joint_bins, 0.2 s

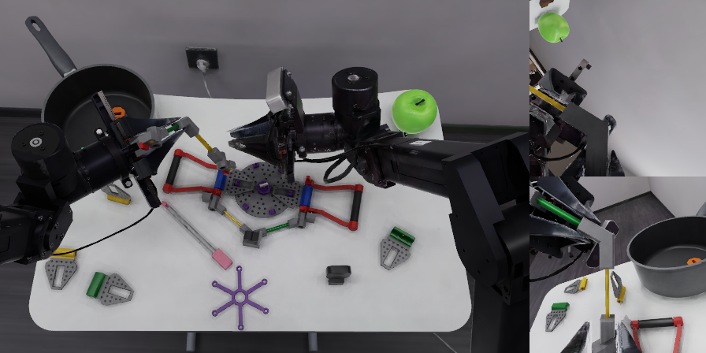R joints 21 122 68 31 -67 -5, 390 15 174, 0 99 -16, 94 -5 -33, 17. L joints -13 95 35 52 40 -140, 387 103 213, 59 -80 -14, 73 45 52, 12. Camera 19 -13 841, 42 -2 -91, 0 -100 2

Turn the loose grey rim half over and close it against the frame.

133 134 133 133 133 133 50 128 128 128 128 128 128 0
